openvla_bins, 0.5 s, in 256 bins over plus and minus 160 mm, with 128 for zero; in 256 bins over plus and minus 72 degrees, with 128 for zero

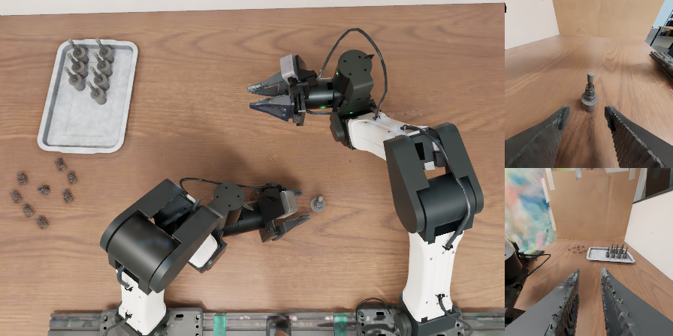R 5 -133 794, -100 7 1, -6 -95 32, 31. L 96 78 865, 93 -16 34, 27 91 -32, 45. Camera 895, -3 -33 -94

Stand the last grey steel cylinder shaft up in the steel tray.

128 128 128 128 128 128 82 149 130 142 128 128 128 122
